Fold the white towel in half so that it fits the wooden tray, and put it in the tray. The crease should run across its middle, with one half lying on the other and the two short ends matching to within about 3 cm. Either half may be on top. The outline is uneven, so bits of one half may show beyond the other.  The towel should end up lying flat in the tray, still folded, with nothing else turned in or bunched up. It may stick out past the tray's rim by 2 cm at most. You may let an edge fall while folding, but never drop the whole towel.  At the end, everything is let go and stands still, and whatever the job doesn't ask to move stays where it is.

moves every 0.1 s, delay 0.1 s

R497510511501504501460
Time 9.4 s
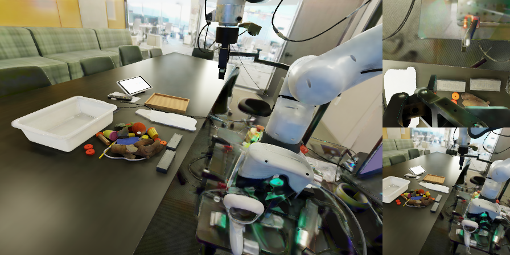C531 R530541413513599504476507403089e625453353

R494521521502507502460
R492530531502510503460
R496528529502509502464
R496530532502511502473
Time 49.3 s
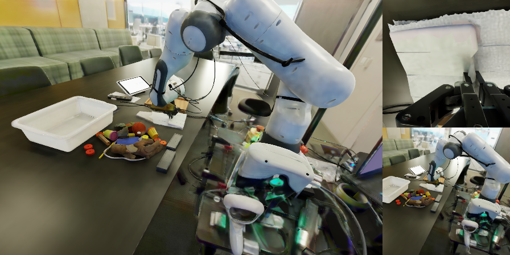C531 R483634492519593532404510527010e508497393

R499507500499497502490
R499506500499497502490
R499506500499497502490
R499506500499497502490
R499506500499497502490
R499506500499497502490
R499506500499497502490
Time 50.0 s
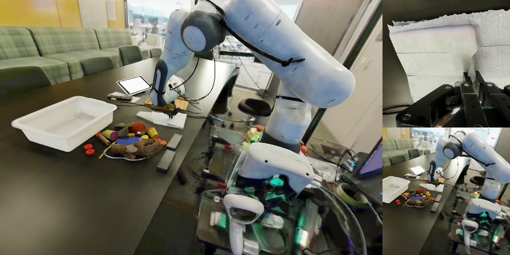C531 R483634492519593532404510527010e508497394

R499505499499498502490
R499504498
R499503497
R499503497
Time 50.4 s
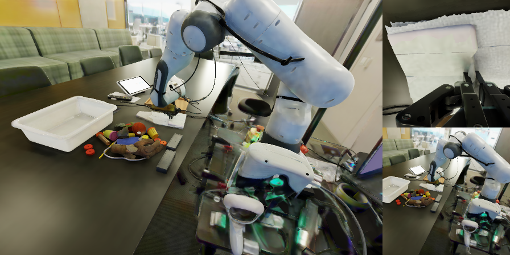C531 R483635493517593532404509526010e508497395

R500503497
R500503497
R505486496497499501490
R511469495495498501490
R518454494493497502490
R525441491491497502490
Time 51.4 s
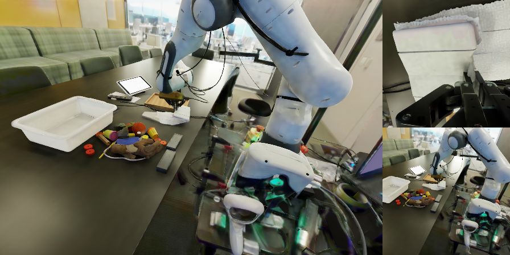C531 R490618496513595529402507519010e516481397

R518428478493495500491
R504427479494496500491
R484433481495498499491
R469441483496500499491
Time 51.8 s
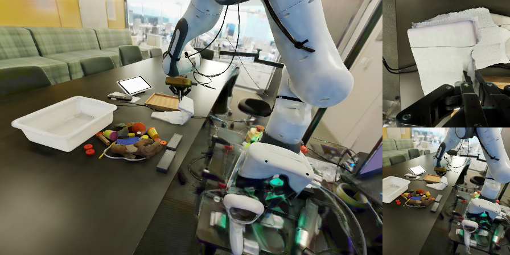C531 R493600495511596526401507514010e525468394

R461457488497502499491
R460469494499504499491
R465480498500505498491
R478488500501505497491
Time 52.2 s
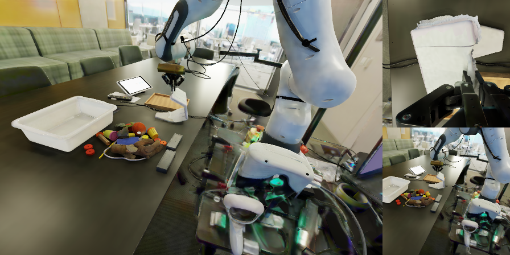C531 R481587492508597523401505512010e528463391

R481495502501505497491
R484499502501505498491
R484500501501505498491
R484499501500504499491
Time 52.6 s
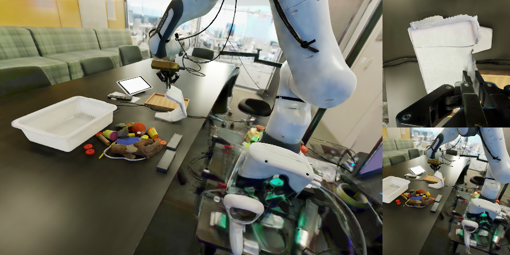C531 R474585493508597524401505513010e526465390

R486499501500504499491
R488498501499505499491
R490498500499505499491
R491498500499505500491
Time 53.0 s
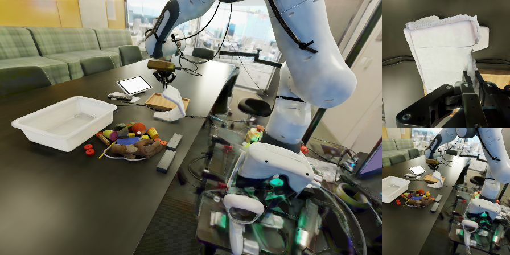C531 R470586494508596525401505514010e524467391

R490499500499505500491
R492499499499505500491
R495498499499505499491
R498498498499504499491
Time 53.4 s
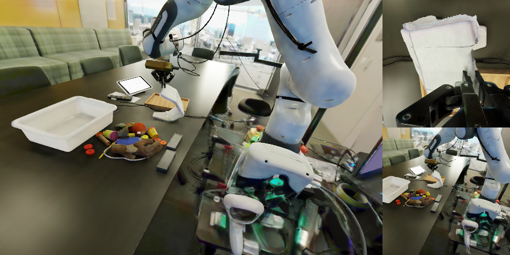C531 R467586494508596525401505514010e523469391

R499498498499504499491
R500498497499504499491
R500497497499504499491
R500497497499504499491
R500497497499504499491
R500497497499504499491
R500497497499504499491
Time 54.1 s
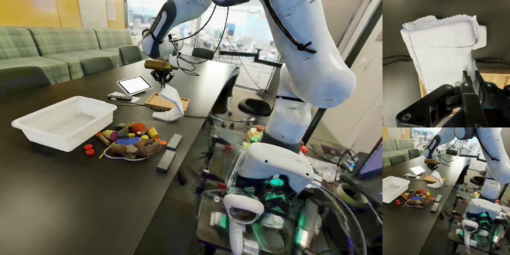C531 R467586494508596525401505515010e522469391

R500498498499503500491
R501498499
hold
hold
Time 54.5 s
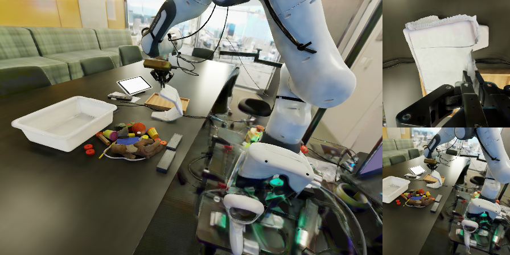C531 R466585494509597524402505517010e522469391

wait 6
R497514499501501499491
R493528499501502498491
R492533499501502497491
R488542501502502497491
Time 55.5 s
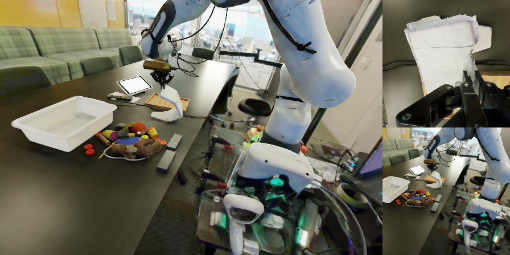C531 R467588493510597523402506519009e521471391

R485546504503503497491
R485540506503502498491
R480541507504502499491
R476542507504502500491
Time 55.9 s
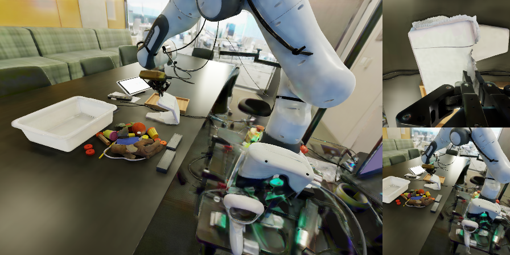C531 R464600492515596524403510522009e516478392

R478533507504501501491
R475536507504501501491
R472539507505501501491
R476531507504500502491
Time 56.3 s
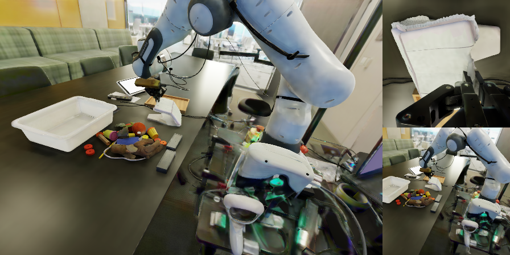C531 R460609491517595525404511524009e511487393

R476535507505500502491
R476536507504499502491
R479530508504499502491
R480531508504499502491
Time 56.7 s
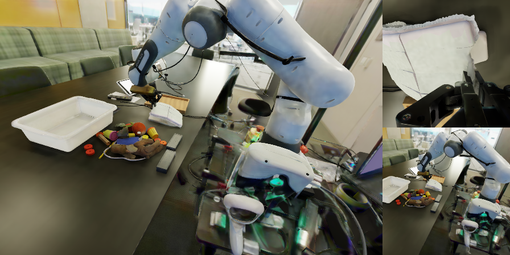C531 R455618491518594528404511525009e508495394

R482529508503499502491
R482527507503499502491
R485522506503499503491
R487519505502499503491
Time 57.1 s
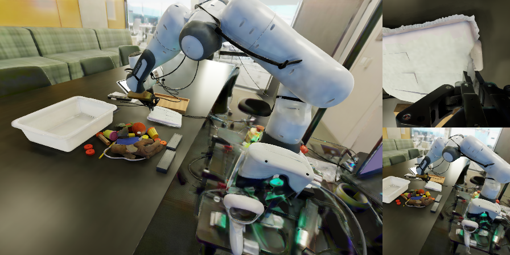C531 R452625492519594529404511526009e507502396

R488517504502499503491
R488516504502499503491
R489516504502499502491
R489516503502499502491
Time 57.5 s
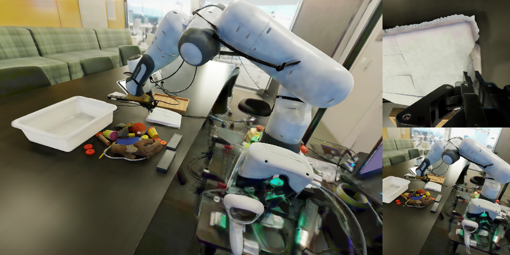C531 R450628493519594530404511526009e506506397

R490517503501499502491
R491515503
R492512503
R493509502
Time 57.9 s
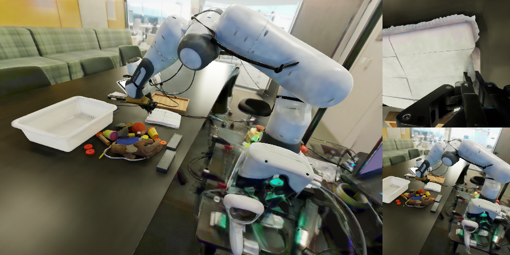C531 R449631493519593531404511526009e506509397

R494507501
R494506500
R494505500
R495505500
R495505500
R495506500
R495506500
R495506500
R495506500
R495505500
R496505500
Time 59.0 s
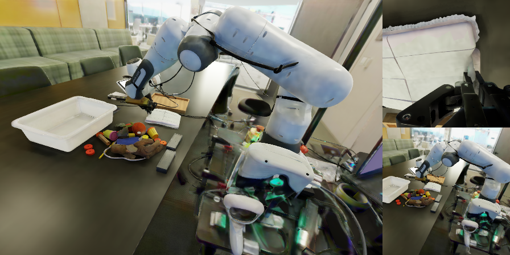C531 R448632493518593531404510526009e506510398

R497504501
R497503501
R497502501
R497502501
R497502501
R498502501
R498502501
R498501501
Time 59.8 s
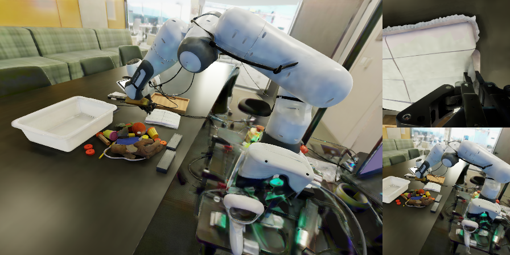C531 R448633493518594531404510526009e506511398

hold
hold
R499501501501499501526
R499501501501499501526
R500501500501499501524
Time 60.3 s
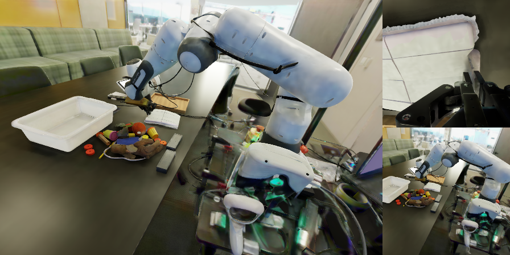C531 R447633494517594531404509526015e506511398

R501500500500499500515
R501500500500499500507
hold
hold
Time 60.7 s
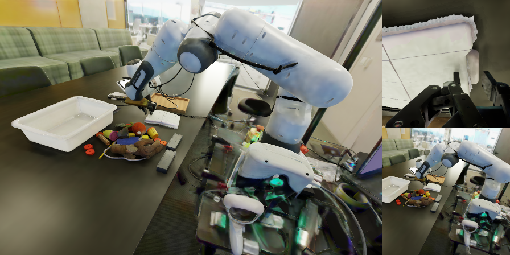C531 R447633494516593532404508525035e506511398

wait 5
R502483499499494499500
R502466499499489497500
R506457497498484496500
R511451493497482495500
R518459488497479494500
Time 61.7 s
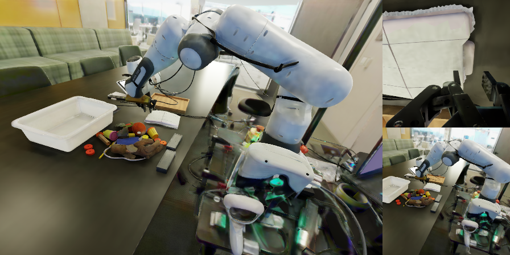C531 R446629495514593533402509517035e506509398

R523470481496477493500
R527482476496475492500
R530490473496474492500
R532493473496474492500
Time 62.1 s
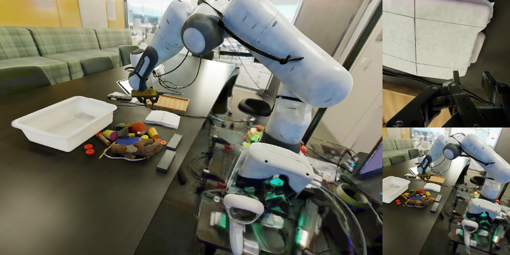C531 R449620494511594534401514493035e508498397

R532494474496473492500
R532493475496473493500
R532491475495473493500
R532491476495474493500
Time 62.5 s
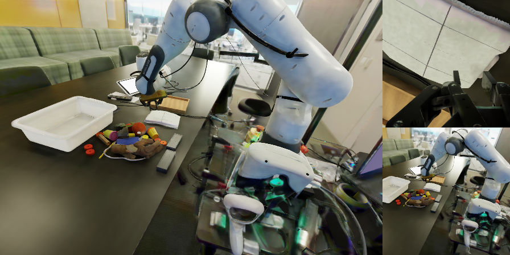C531 R455621489509594534408521467035e511491396

R532490478495474493500
R531490479495474494500
R531491479495474494500
R531492479495474494500
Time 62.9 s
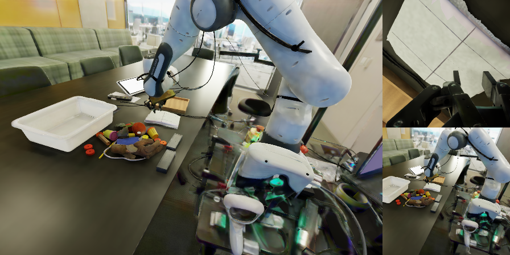C531 R462622485506594533421525444035e514484397

R532492479496474494500
R531492479496474494500
R531492479496474494500
R531492480495474494500
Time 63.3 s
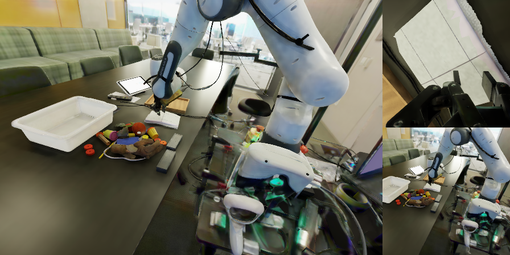C531 R468622480503595531440527425035e518479399

R531492481495473494500
R530491482496475494500
R528491484497478495500
R525491485497481495500
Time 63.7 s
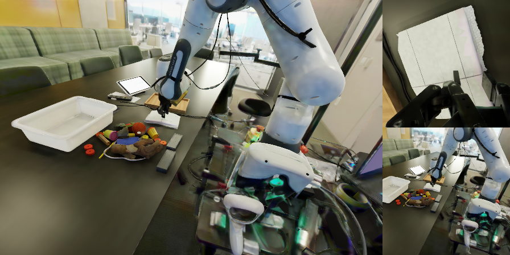C531 R474622476501596528463527411035e522475402

R519492488497487497500
R517492490498490497500
R516493492498491497500
R517493492498490497500
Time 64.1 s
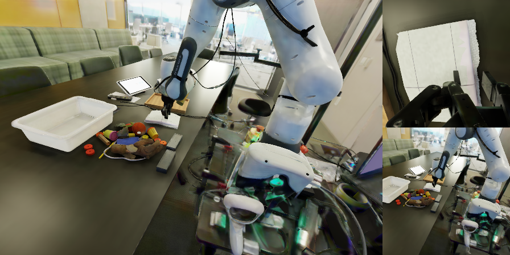C531 R477622473500596526475526407035e525472403

R518494492498489497500
R518494492498489497500
R516494494499492498500
R513493495499495499500
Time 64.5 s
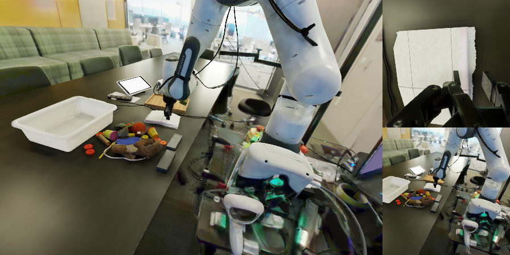C531 R480622471500597525486525404035e527471404

R511493496
R510493497
R510493498
R510494498
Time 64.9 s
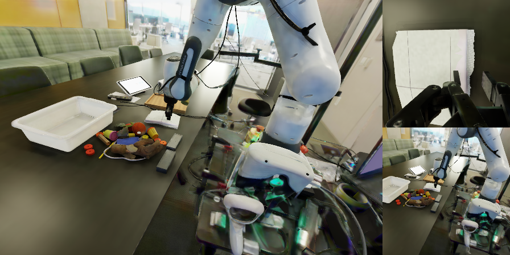C531 R481622471500597525489525404035e528470404

R508494499
R506496499
R503497498
R503499498
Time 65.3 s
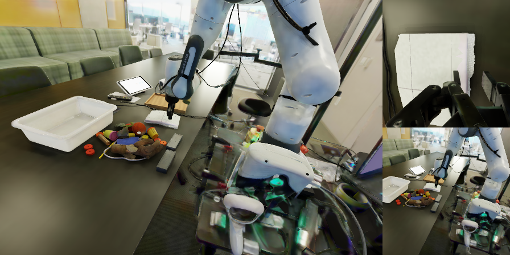C531 R482621471500597525489524404035e529469404

R502499499
R502499499
R502499500
R502499500
R502499500
R502499500
R502499500
R502499500
R502499500
R502499500
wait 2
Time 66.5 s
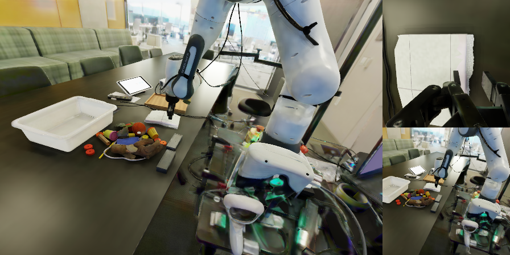C531 R483620470500597524490524404035e529469404

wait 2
R500515502
R500528503500499499500
R500532504
R497538506501498500500
R494539509
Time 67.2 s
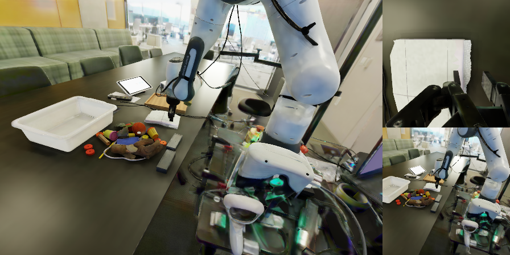C531 R485624469501597524490523403035e528470405

R492537510501497501500
R491534511
R491526511
R491523510
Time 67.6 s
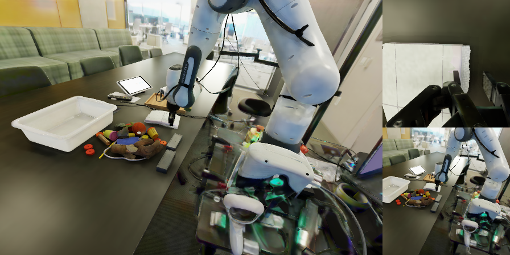C531 R485631469501597523492523403035e525476407

R491520508
R491520507
R491521506
R492521506
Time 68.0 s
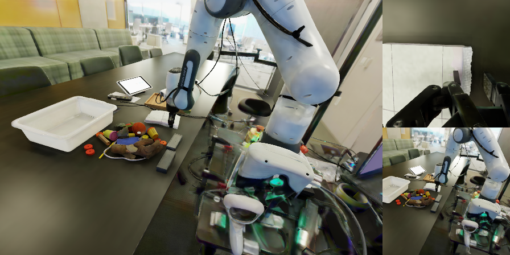C531 R485635470501597524493524403035e524479409

R492521506
R492519506
R492516506501500501465
R492514506501500501465
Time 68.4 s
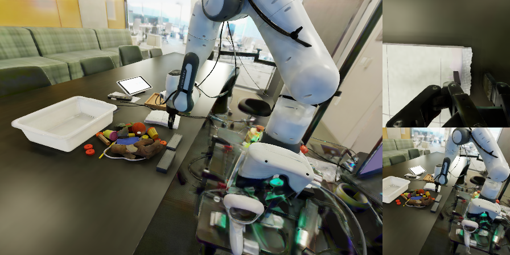C531 R485637470501597524493524403033e523481409

R493513506501500501468
R494514504501500501478
R495515503501500501487
R495514503501500501491
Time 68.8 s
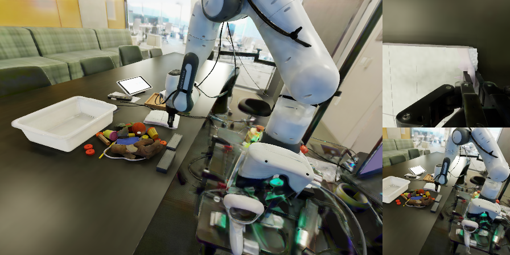C531 R484637471500597524493524403009e523481410

R496514503501500501491
R496514503501500501491
R496514503
R496514503
R496513503
R496513503
R496513503
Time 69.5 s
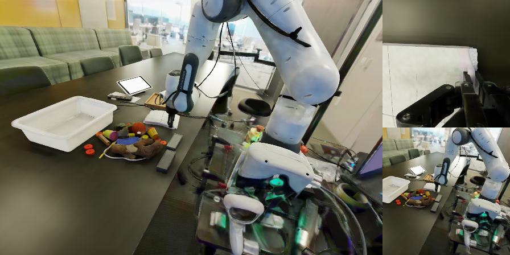C531 R484637471500597524493524403009e522481410

R496513503
R496513503
R496512503
R496512503
R496512503
R496512503
R496512503
R496495502
R496477500
R496459499
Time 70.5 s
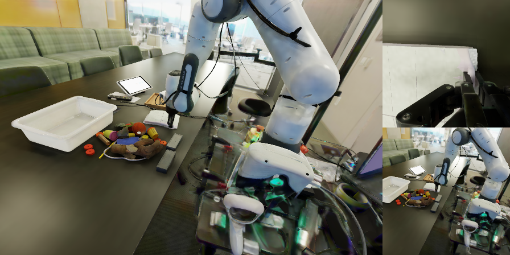C531 R484637471499597524493524403009e523481409

R498444497
R503432498501500498491
R507427498502500497491
R509424503505500497491
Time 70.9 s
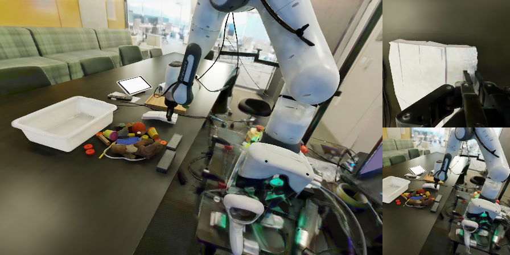C531 R481625473497596526492526404009e527473407

R510424507507500496491
R510425509509501497491
R509425511509502497491
R508446505507503498491
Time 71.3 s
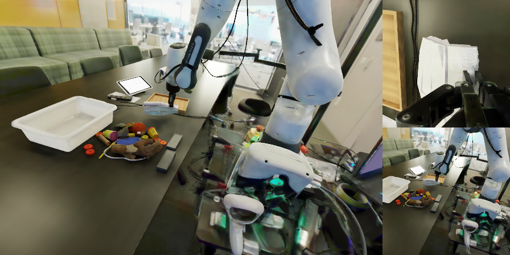C531 R482604478498594534495534406009e534461399

R506467499503503498491
R505485495501503499491
R504495494500503499491
R504497496500503499491
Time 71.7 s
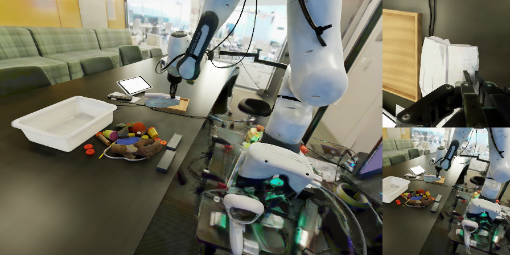C531 R483594479499593537495537407009e539456394

R502496497501503499491
R501495498
R501495498
R500495498
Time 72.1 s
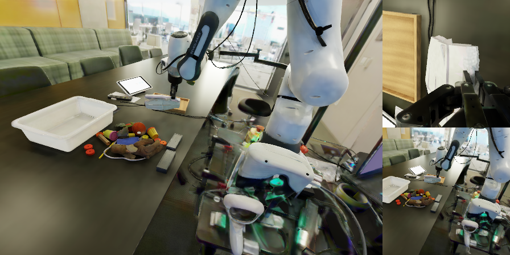C531 R483594479499593537495537407009e539456394

R500495498
R500495498
R500495498
R501495499
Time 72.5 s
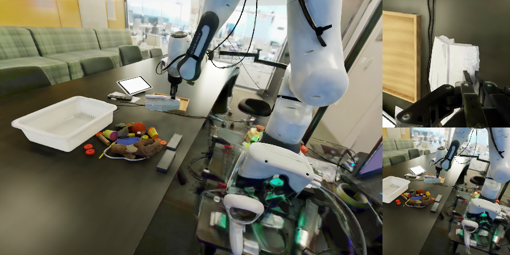C531 R483594479499593538495537407009e539456394

R501495498
R501496499
R501496499
R501497499
